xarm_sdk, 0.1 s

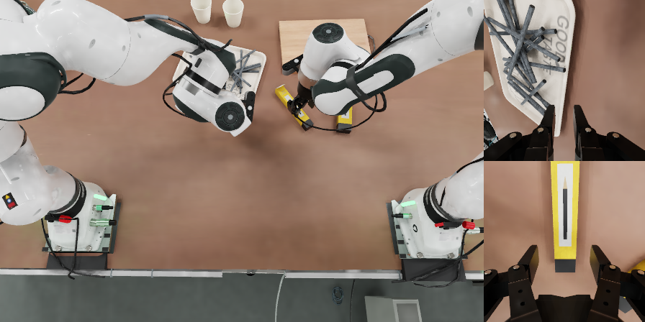R 324 -162 64, -2 0 -100, 55 -83 -1, 60. L 347 119 95, 61 17 -77, -79 11 -60, 22. Camera -222 21 1028, 35 2 -94, 2 -100 -1
right.set_servo_cartesian([323.7, -161.7, 64.4, -179.4, 0.7, 33.5])
right.set_gripper_position(576)
left.set_servo_cartesian([346.7, 119.3, 95.1, -142.3, 11.8, -89.2])
left.set_gripper_position(209)

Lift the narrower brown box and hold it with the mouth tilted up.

right.set_servo_cartesian([327.4, -156.8, 64.6, -179.8, -0.2, 33.4])
right.set_gripper_position(581)
left.set_gripper_position(210)
